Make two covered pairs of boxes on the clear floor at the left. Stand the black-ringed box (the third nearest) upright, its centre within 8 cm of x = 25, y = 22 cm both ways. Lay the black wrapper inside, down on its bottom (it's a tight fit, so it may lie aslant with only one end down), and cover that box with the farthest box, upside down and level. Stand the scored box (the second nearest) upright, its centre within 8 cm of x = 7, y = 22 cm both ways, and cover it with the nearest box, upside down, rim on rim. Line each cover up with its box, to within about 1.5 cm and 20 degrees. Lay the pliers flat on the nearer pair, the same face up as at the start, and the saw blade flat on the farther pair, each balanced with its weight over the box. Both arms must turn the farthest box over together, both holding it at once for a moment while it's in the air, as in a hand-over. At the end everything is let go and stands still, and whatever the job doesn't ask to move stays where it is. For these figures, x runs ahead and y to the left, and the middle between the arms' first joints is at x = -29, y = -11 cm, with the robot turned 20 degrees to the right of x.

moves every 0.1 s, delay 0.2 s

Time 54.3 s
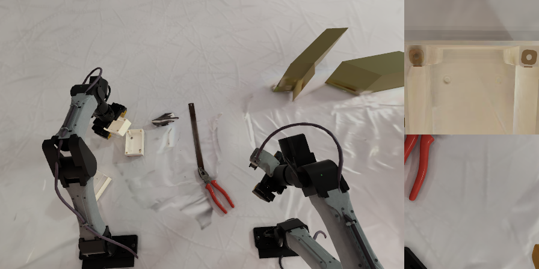C567 R548680289473594519556499583093 L404719347502600500540499592093

L500496501
L500496501
L500496501
L500496501
L500496501501500500460
L500496501501500500460
L500496501501500500475
L500497501500500500480
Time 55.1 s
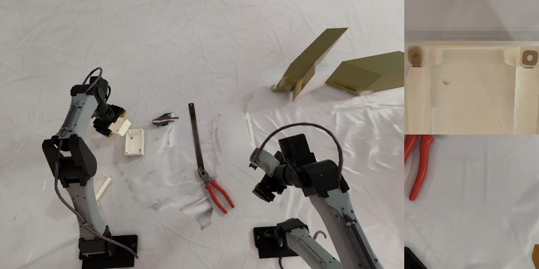C567 R548680289473594519556499583093 L404719347502600500540499592070

L500497501500500500480
L500497501501500500480
L500490502501501501490
L500484501501503501490
L500471503502506503490
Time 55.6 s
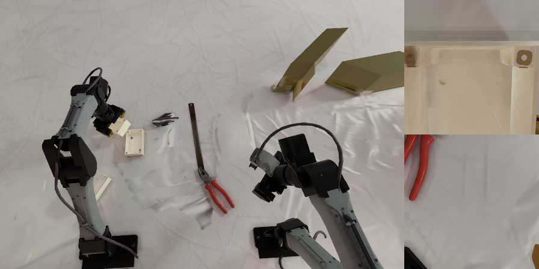C567 R548680289473594519556499583093 L404719347502600500540499592067

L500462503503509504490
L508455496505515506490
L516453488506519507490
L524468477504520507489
